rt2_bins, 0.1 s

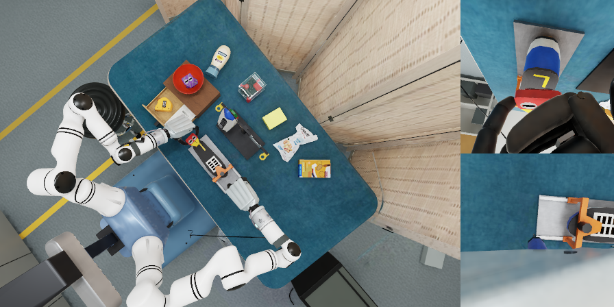R 395 -162 223, -17 3 -98, -10 99 5, 21, tips -30 85 132, -35 120 133, -30 80 72, -46 83 66, -64 89 60. L 368 138 134, 0 -72 -69, 99 12 -12, 50, tips 35 69 137, 39 133 135, 32 81 71, 49 85 65, 65 90 57. Camera 438 -59 1235, 2 3 -100, 78 -63 -1

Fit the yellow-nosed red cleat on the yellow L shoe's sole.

0 128 128 128 128 128 128 255 128 128 128 128 128 128 128 128 128 128 128 128 128 128 128 128 123 128 126 128 125 255 128 128 128 128 128 128 128 128 128 128 128 128 128 128 128
